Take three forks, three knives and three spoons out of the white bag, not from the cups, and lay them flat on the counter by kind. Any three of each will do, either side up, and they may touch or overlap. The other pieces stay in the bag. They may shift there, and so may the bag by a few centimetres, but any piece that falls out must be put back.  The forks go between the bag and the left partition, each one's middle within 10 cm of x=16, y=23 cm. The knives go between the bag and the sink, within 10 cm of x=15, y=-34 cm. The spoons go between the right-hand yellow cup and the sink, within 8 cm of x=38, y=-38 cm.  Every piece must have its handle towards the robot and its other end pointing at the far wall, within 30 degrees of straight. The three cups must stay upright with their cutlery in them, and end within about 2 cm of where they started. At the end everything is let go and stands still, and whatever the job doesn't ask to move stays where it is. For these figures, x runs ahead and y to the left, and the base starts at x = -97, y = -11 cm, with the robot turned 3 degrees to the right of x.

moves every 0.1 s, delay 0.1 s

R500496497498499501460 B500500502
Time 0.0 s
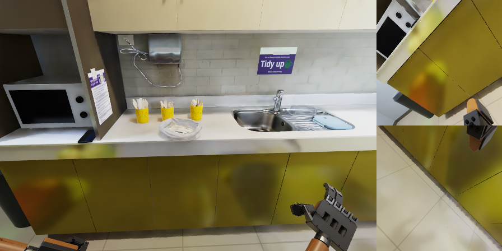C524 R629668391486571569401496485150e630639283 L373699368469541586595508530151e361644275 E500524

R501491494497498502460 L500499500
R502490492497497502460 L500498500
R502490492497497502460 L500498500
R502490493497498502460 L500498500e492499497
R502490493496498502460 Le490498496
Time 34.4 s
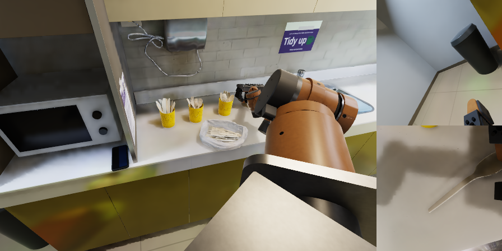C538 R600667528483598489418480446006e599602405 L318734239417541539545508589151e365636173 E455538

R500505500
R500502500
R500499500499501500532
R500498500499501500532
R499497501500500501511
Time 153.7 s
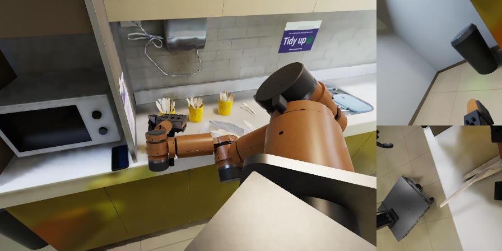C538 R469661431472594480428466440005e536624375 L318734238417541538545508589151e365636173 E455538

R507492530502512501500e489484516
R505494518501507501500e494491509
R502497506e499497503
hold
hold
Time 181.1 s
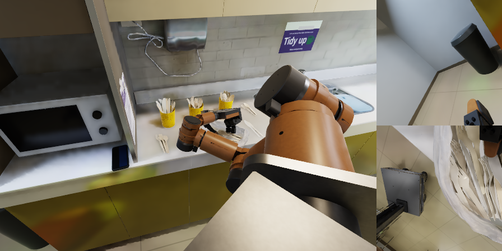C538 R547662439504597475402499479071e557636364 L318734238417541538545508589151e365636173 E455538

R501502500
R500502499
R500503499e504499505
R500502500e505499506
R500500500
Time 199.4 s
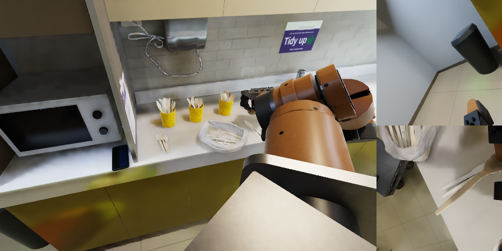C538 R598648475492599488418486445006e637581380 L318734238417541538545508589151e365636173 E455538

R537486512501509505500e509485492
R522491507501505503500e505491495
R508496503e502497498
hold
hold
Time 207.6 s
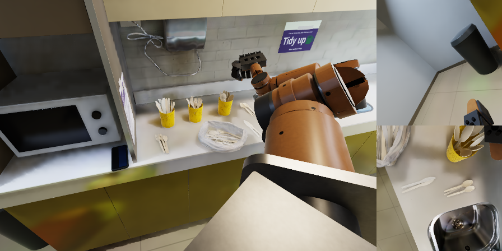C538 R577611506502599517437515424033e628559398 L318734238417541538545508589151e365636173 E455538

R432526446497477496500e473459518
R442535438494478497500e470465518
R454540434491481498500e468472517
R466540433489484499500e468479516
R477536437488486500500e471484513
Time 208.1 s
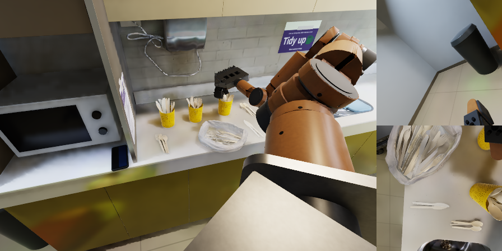C538 R545627475499600508471508405033e614541407 L318734238417541538545508589151e365636173 E455538

R486529447489490500500e477489510
R493521460492493499500e482494507
R496512476495496500500e489497504
R500505491e496499502
hold
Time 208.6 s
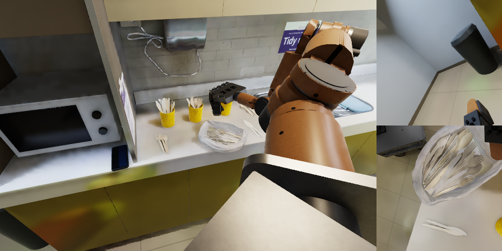C538 R539638454499600493485493401033e604536411 L318734238417541538545508589151e365636173 E455538

hold
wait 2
R500499501e501500499
R502496504502501500500e506501498
R504492508504502500500e512505495
R506488512505504500500e518507492
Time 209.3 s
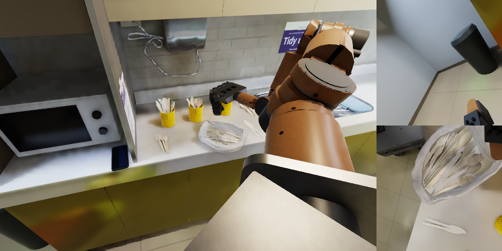C538 R540637455499600495484495401033e606537410 L318734238417541538545508589151e365636173 E455538

R509484515506505501500e522510490
R511482516508506501500e525514487
R515482517509508501500e528520485
R517482516508509501500e530525483
R520483516507510501500e530529480
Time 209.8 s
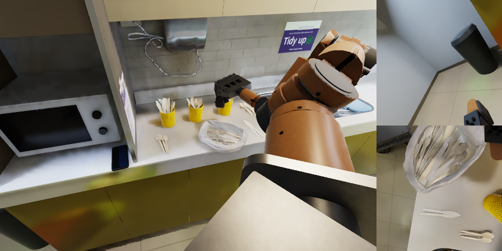C538 R547628463500600510473509404033e618545404 L318734238417541538545508589151e365636173 E455538

R522484514507511501500e529536478
R525488511506512501500e526543477
R525494507505513501500e521549476
R525499503503514501500e515554476
R522505498500514501500e508558475
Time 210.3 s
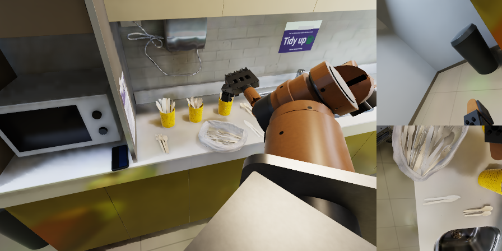C538 R560623469505598521453520414033e630567392 L318734238417541538545508589151e365636173 E455538

R519511494498514501500e501561474
R514516489497513501500e493562474
R509521485495511501500e486561474
R503524482492510501500e479559474
R497526478491509501500e471557475
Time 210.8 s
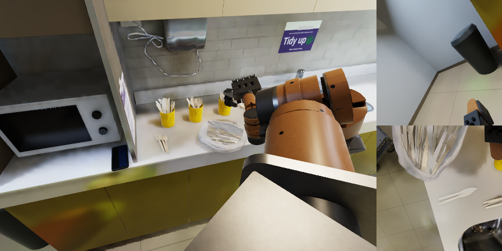C538 R568631463511599513434517426033e628598379 L318734238417541538545508589151e365636173 E455538

R490527475490507502500e466553476
R485527474489505501500e462548477
R479525473488503501500e458542478
R475523472488501501500e457536479
R473520472489500501500e458530479
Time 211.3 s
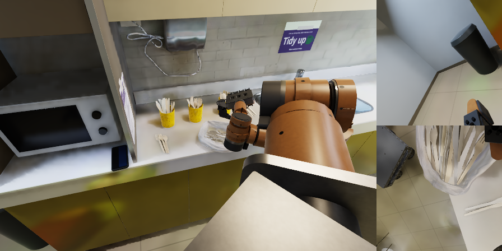C538 R561644450512599492428503431033e609624367 L318734238417541538545508589151e365636173 E455538

R473517473490499501500e459524481
R473513476491497501500e463519482
R475510478492497501500e466514484
R478508481493497501500e471511487
R483506485494497501500e477507490
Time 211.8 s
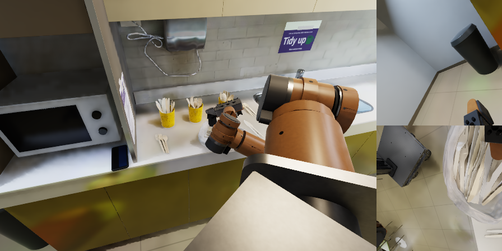C538 R548652436513596475431491428033e589635358 L318734238417541538545508589151e365636173 E455538

R488504489496498501500e483505493
R493502494e490503496
R498501498e496501499
hold
hold
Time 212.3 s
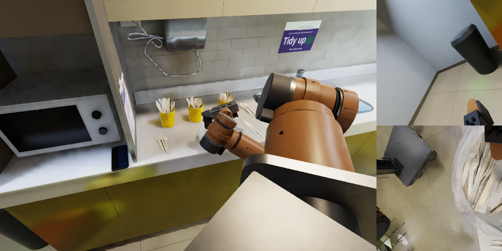C538 R543653433512595471433487427033e583637355 L318734238417541538545508589151e365636173 E455538

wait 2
R501505499
R501510499499500500500
R501511499
R500511500e510497505
R501507500e509496509
R502505500499500499500
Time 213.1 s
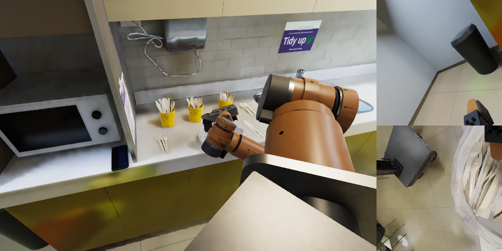C538 R543658432512595470433486427033e586636355 L318734238417541538545508589151e365636173 E455538

R500508500
R500507500
R501506499
R501506500e508497505
R501507500e508497506
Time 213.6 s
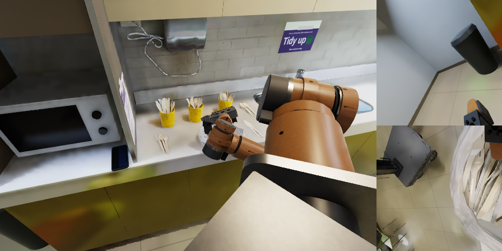C538 R543661432512594469433485428033e588636355 L318734238417541538545508589151e365636173 E455538

R501504500499500500500
R500504500
R500504500
R501504500
R501504500
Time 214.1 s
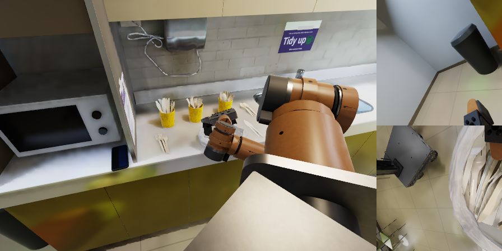C538 R543664432512594468433484428033e590635356 L318734238417541538545508589151e365636173 E455538

R500504500e505497504
R500503500e505497505
hold
R499501500
hold
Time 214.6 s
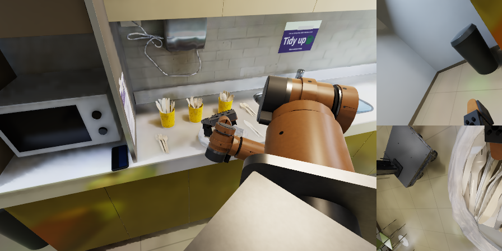C538 R543665432512594468433484428033e591635357 L318734238417541538545508589151e365636173 E455538

R498500500
R497500500
R497500500
hold
R498500501
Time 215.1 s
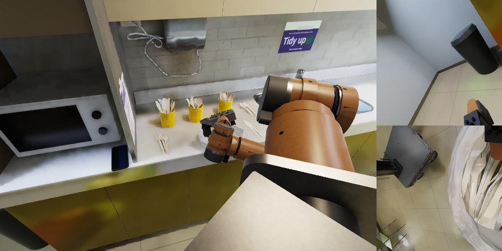C538 R542665432512594468433484428033e590635357 L318734238417541538545508589151e365636173 E455538

R498500501
R498500500
R498500500
R498500500e501499506
R498500500e501498506
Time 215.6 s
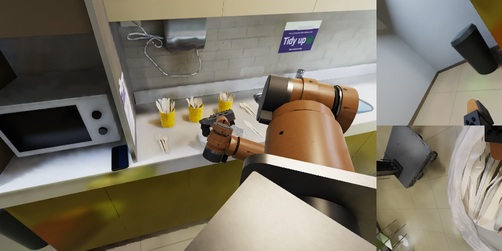C538 R541665432512594468432484428033e589635358 L318734238417541538545508589151e365636173 E455538

hold
hold
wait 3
R498500500
R496500500
R496499500
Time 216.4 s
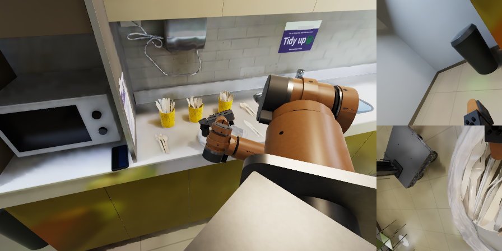C538 R540665432512594468432484428033e589635359 L318734238417541538545508589151e365636173 E455538

R496499500500500501500
R496500500
R497500500
R497500500
R498500500500501501500
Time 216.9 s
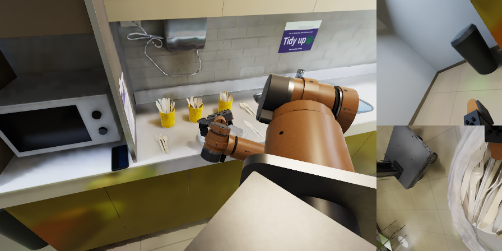C538 R538665432511594468433484428033e587635360 L318734238417541538545508589151e365636173 E455538

R498500500
R498500500
R497500500
R497500500
R498500500
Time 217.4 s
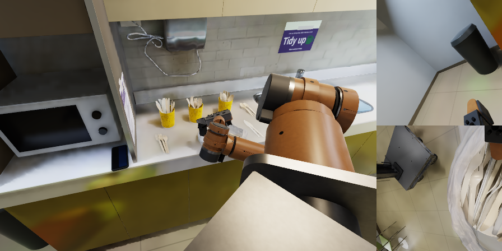C538 R537665432510594468432483429033e586635360 L318734238417541538545508589151e365636173 E455538

R498500500
R497500500499500500500
R497500500
R498499500
hold
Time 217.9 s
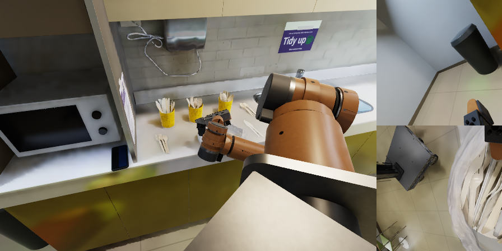C538 R535665432510594467432483429033e584636360 L318734238417541538545508589151e365636173 E455538

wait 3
R500498500
R500495500
R500491500
R500489500
R499489500
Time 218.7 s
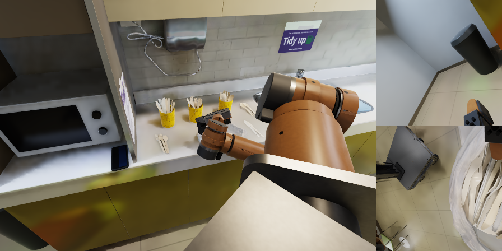C538 R535662432510594467432483429033e583636361 L318734238417541538545508589151e365636173 E455538

R499489500
R500488500
R500488500
R499488501
R499488501
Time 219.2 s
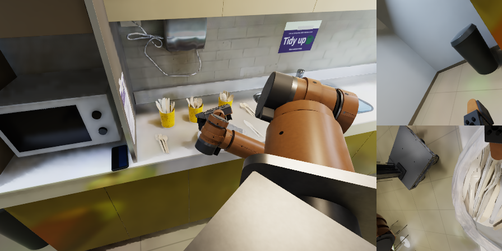C538 R536656432510594467432483429033e581635364 L318734238417541538545508589151e365636173 E455538

R499493500
hold
hold
hold
R500499502501500501500e503499501
R498495508504499501500e508497507
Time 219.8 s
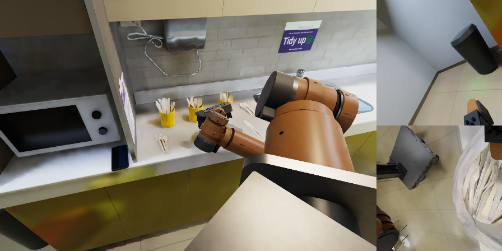C538 R535654432510594468432482429033e580635366 L318734238417541538545508589151e365636173 E455538

R496489515507498501500e513493514
R495484521511497502500e519489521
R493481524513496503500e526484525
R490480524514494503500e528479529
R487481523515492502500e530473532
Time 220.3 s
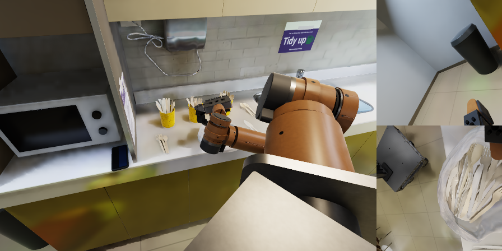C538 R531646442505599486437492423033e589629375 L318734238417541538545508589151e365636173 E455538

R487484519514489501500e531468533
R487489514512487501500e531463532
R488495509510486500500e528458532
R491502504508486498500e524455530
R495508500505486497500e519454528
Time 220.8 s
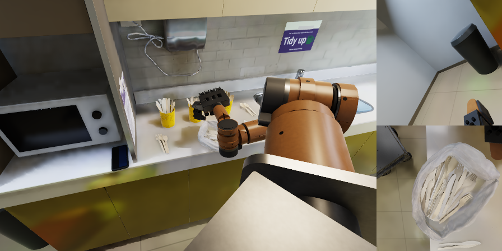C538 R523640449500600508455508411033e604610392 L318734238417541538545508589151e365636173 E455538

R500513497503486496500e516453524
R506516496501488496500e512455521
R511518496499489495500e508459517
R513517496499491495500e505463514
R514515496499494495500e501471511
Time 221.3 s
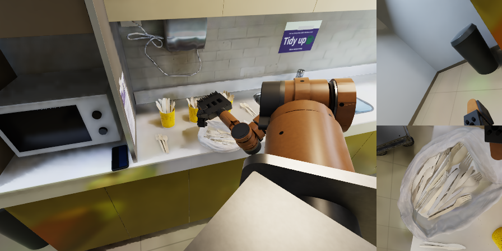C538 R524648447503599511477511403033e611588403 L318734238417541538545508589151e365636173 E455538

R512511497499495496500e500478508
R508506499499497498500e501486504
R504502500e500495501
hold
hold
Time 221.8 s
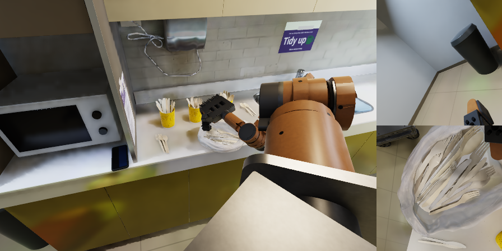C538 R528652446507599509484510402033e611580406 L318734238417541538545508589151e365636173 E455538

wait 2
R502504498497503499490
R505507495495506497490
R505506494495507498500
R504506494495507498500
R505507494494506498500
R505507494494506498500e502517492
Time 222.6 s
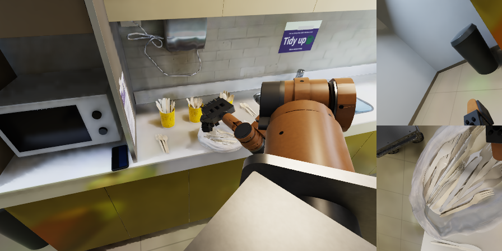C538 R531656444512599500473503404024e611585405 L318734238417541538545508589151e365636173 E455538

R505507494495507497500e501521490
R504508493494507499500
R502508495497504500500
R502508496
R501509496
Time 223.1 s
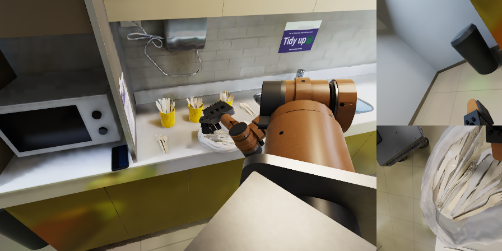C538 R534659441515598491464497407024e610592402 L318734238417541538545508589151e365636173 E455538

R501510496e504510491
R502509496e505510490
R502509497
R501506498
R501505499
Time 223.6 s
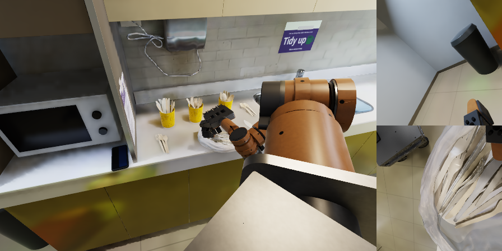C538 R534664439515598491464497407024e611596399 L318734238417541538545508589151e365636173 E455538

R500506500
R500505500
R500504500e504507493
R500504500e504507492
R500504499
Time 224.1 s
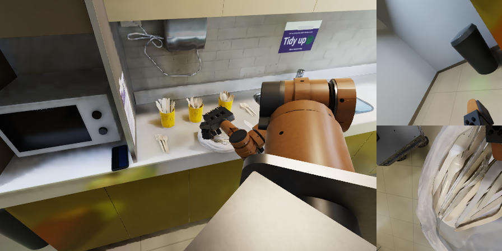C538 R534666439515598491464497407023e611598397 L318734238417541538545508589151e365636173 E455538

R500503500
R501501502
R501500503
R501500504
R501500503
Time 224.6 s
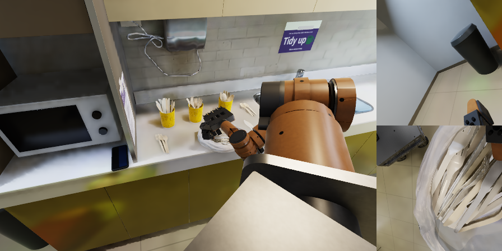C538 R535667440515598491464497407023e612598396 L318734238417541538545508589151e365636173 E455538

R501500502e504503495
R501500502e504504494
R501501502
R501500503
R501500503
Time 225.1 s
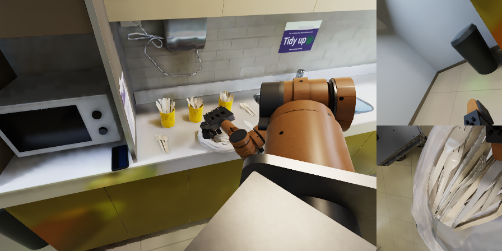C538 R535667441515598491464497407023e613599395 L318734238417541538545508589151e365636173 E455538

R500500502
R500500501
R500500502
R501500502
R501500502e503503495
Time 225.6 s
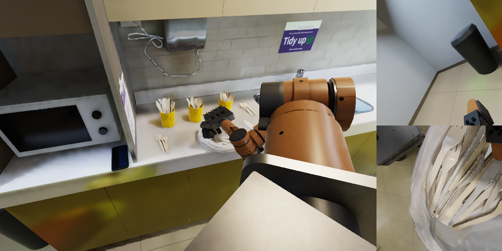C538 R535667442515598491464497407023e613598395 L318734238417541538545508589151e365636173 E455538

R501500503e503504495
R501500502
R501500502
R500500502
hold
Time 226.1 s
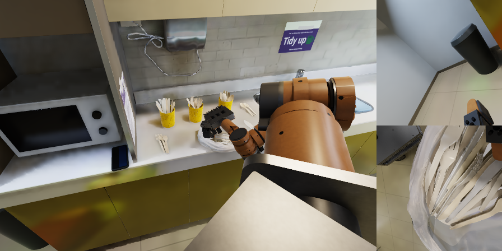C538 R536667443515598491464497407023e614599394 L318734238417541538545508589151e365636173 E455538

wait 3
R500498500
R500495500
R499492501
R498490502
R497489503
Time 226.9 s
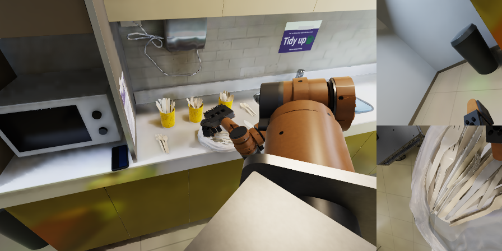C538 R535665444515598491464497407023e614598395 L318734238417541538545508589151e365636173 E455538

R496489503
R496488503
R497488503
R497489502e501503497
R497489502e501505497
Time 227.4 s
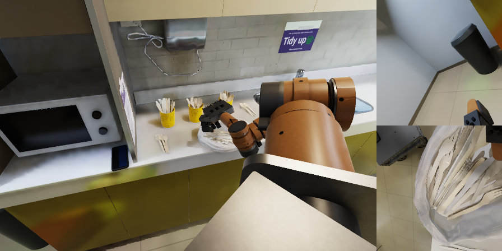C538 R534659445515598491464497407023e614596397 L318734238417541538545508589151e365636173 E455538

R496489502
R496489503
R498494502
hold
hold
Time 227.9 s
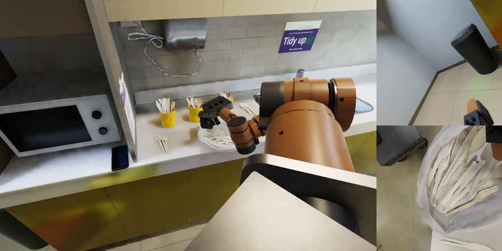C538 R533655447515598491464497407023e613597396 L318734238417541538545508589151e365636173 E455538

hold
R498497501e499503499
R494490503502502502500e497511495
R490481506504504505500e493523489
R489475508505506506500e489533482
R492471510505509507500e482540477
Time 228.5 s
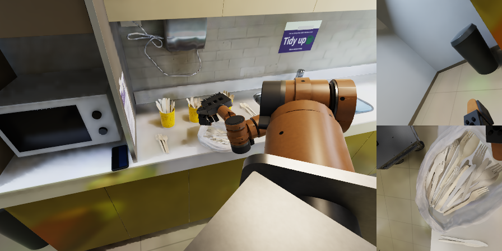C538 R530648449511599495460500408023e611604393 L318734238417541538545508589151e365636173 E455538

R499471509504511507500e476544472
R509476506502514507500e469545467
R518484501499517506500e462544464
R524495494495518503500e456540462
R527507486492517502500e454534459
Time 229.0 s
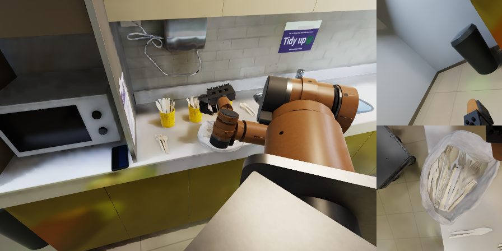C538 R536636452503600498438500421023e595626377 L318734238417541538545508589151e365636173 E455538

R527516477490516500500e455527458
R525522470487514499500e456520460
R520525467486511498500e460514464
R514523468487508498500e467508469
R509518473490506499500e476505477
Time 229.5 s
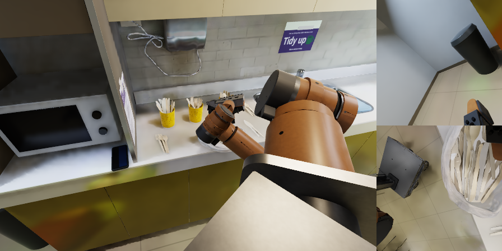C538 R550645438503597476420488441023e574638357 L318734238417541538545508589151e365636173 E455538

R504511483494503499500e486502486
R501504493e494501495
hold
hold
hold
